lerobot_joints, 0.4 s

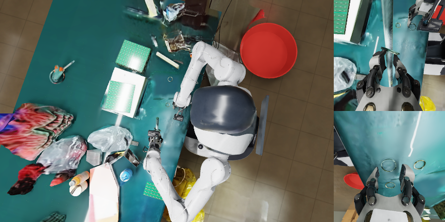R joints -49 -50 4 -111 -57 -6 71, 201 -78 21, 1 14 -99, 100 -9 0, 60. L joints 25 -26 4 -104 47 -33 -4, 327 135 162, 6 -74 -67, -100 -8 0, 17. Camera 263 71 1505, 2 -7 -100, -99 -17 0
{"right_j1.pos": -49.3, "right_j2.pos": -50.3, "right_j3.pos": 3.9, "right_j4.pos": -111.4, "right_j5.pos": -56.7, "right_j6.pos": -6.5, "right_j7.pos": 70.7, "right_grip.pos": 50, "left_j1.pos": 24.7, "left_j2.pos": -25.7, "left_j3.pos": 3.9, "left_j4.pos": -103.8, "left_j5.pos": 47.4, "left_j6.pos": -33.4, "left_j7.pos": -3.7, "left_grip.pos": 14}

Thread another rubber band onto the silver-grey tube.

{"right_j1.pos": -49.7, "right_j2.pos": -51.0, "right_j3.pos": 3.4, "right_j4.pos": -109.8, "right_j5.pos": -57.3, "right_j6.pos": -6.6, "right_j7.pos": 69.7, "right_grip.pos": 49, "left_j1.pos": 24.7, "left_j2.pos": -25.7, "left_j3.pos": 3.9, "left_j4.pos": -103.8, "left_j5.pos": 47.4, "left_j6.pos": -33.4, "left_j7.pos": -3.7, "left_grip.pos": 0}
